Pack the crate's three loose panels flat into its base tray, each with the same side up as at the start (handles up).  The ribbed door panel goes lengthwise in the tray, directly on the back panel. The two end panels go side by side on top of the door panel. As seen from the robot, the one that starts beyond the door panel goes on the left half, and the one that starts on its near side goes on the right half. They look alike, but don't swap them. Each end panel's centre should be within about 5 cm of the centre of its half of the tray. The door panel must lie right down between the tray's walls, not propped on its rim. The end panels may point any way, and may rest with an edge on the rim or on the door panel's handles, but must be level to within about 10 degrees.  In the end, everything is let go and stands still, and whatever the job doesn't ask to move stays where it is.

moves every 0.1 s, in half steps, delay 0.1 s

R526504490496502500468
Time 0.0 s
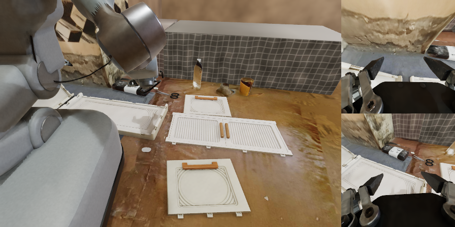C535 R460613480480559578597502524101e481520344 L328608546512557581599502484102e302567396

R553510481489506498468
R570514476486506497476
R566512478487506499493
R568512477486506497500
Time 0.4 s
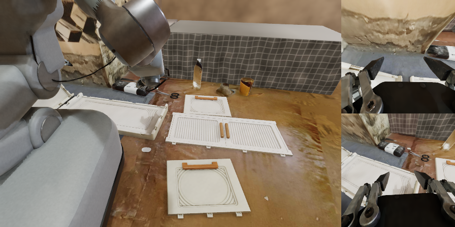C535 R471615476483566573598504519070e483517344 L328608546512557581599502484102e302567396

R568512475488506496500
R568512475489506498500
R568514475487508499500
R570512476486508497500
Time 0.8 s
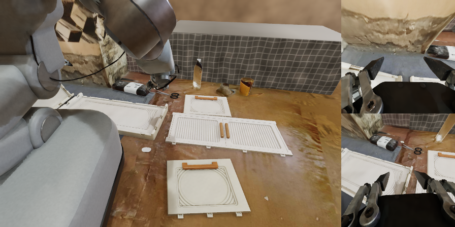C535 R484618471487573568599504514070e486513344 L328608546512557581599502484102e302567396

R568510477486506497500
R568512475486506497500
R568512477489506498500
R568512475489506498500
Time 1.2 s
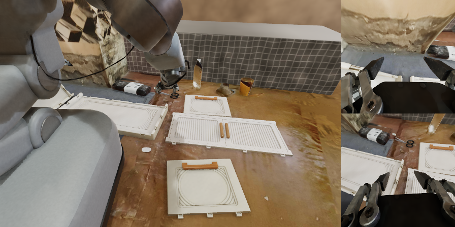C535 R497620466491579561599503510070e489511346 L328608546512557581599502484102e302567396

R569512474486508497500
R568512475486508497500
R566512478489506498500
R568512475487506499500
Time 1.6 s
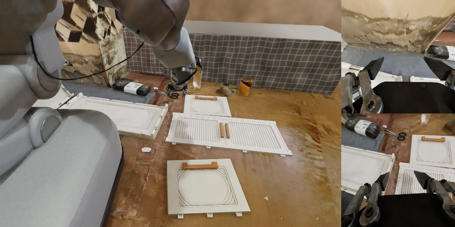C535 R510622461495584554600502505070e492509348 L328608546512557581599502484102e302567396

R569512474487508499500
R570510476486508497500
R568512475486506497500e532474529
R567510480489506498500e536472534
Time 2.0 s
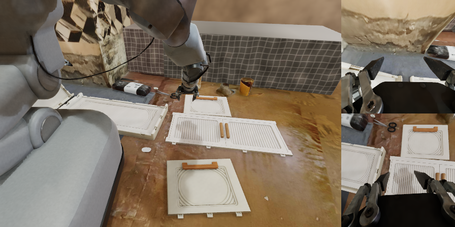C535 R523625457498589545600502500070e497506353 L328608546512557581599502484102e302567396

R571512472486506497500
R570514470486508497500
R568512475487508499500
R568512477487506499500e530478542
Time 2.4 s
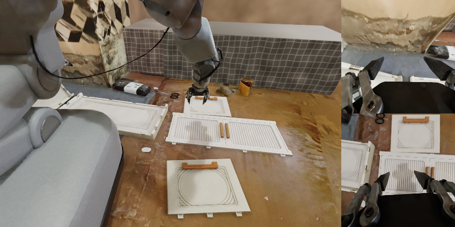C535 R536627451502593537600500495070e502502359 L328608546512557581599502484102e302567396

R568512477487506499500e534472545
R568514471486506497500
R569514468486508497500
R569512473486508497500
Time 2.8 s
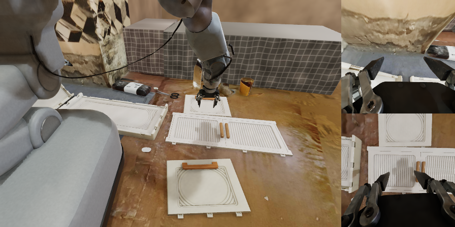C535 R549629446505596528600498491070e508499368 L328608546512557581599502484102e302567396

R568510477487506499500e527480556
R541506485493504498500e522476543
R542506482492504496500
R539512477491504499500
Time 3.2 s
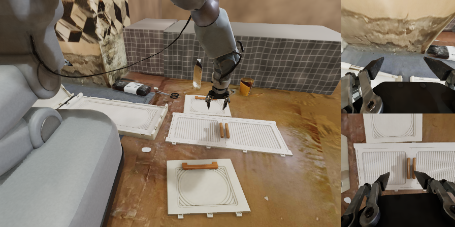C535 R559631443506598521599496488070e512496376 L328608546512557581599502484102e302567396

R543506484493504498500
R527502492
R521502492496502500500e511486530
R519504495496502500500e511484534
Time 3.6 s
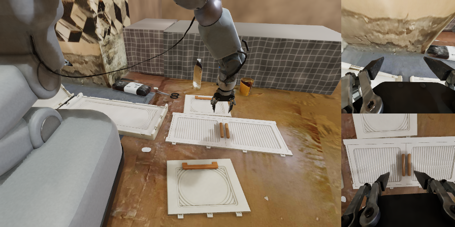C535 R565632441507598517599496486070e513496381 L328608546512557581599502484102e302567396

R525502493495502498500
R520504491
R517502494497502499500
R516500496
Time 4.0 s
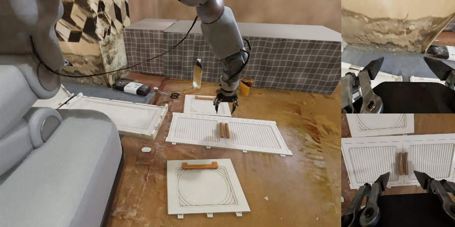C535 R569633439508599515599494485070e515495385 L328608546512557581599502484102e302567396

R516500496496500500500e506494523
R516502496e506494523
R511500500
hold
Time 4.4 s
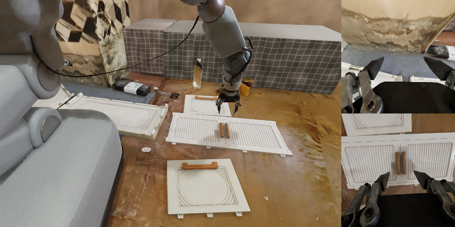C535 R571633438508599512599494485070e515495388 L328608546512557581599502484102e302567396

hold
hold
R501522504
R505546507502502499500
R505560507
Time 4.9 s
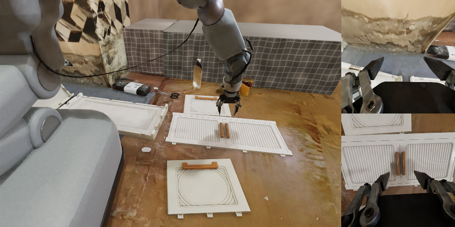C535 R572638439509599513599493485070e514501389 L328608546512557581599502484102e302567396

R505560509
R509556512504502499500
R510556509
R505534502
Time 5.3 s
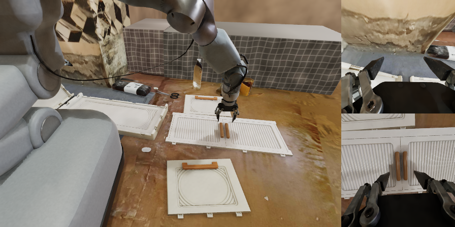C535 R572650440509599514599493485070e511514391 L328608546512557581599502484102e302567396

R506530504
R508532505
R501538504503500501500
R506520500
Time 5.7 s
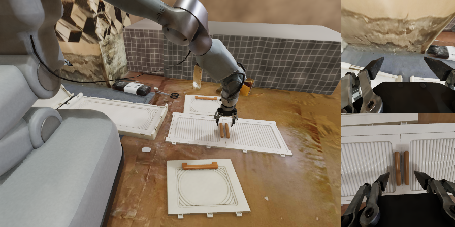C535 R573656442509598515599494485070e508522395 L328608546512557581599502484102e302567396

R508516497
R504518500
R499520503
R502516499
